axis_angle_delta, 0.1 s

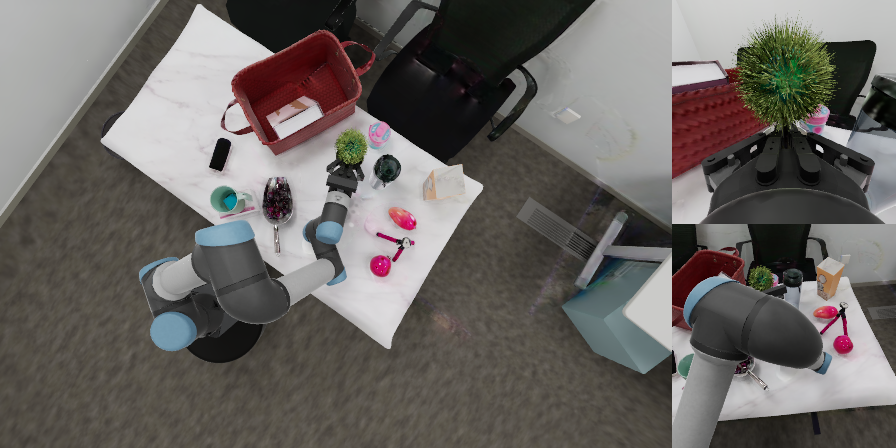R 394 640 121, 4 95 -31, 100 -4 0, 7. Camera 401 364 1154, 0 4 -100, 98 21 1

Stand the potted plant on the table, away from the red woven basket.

position: -0.2 -3.7 1.9; rotation: 0.01 -0.02 1.00 5.8; gripper: 0.0
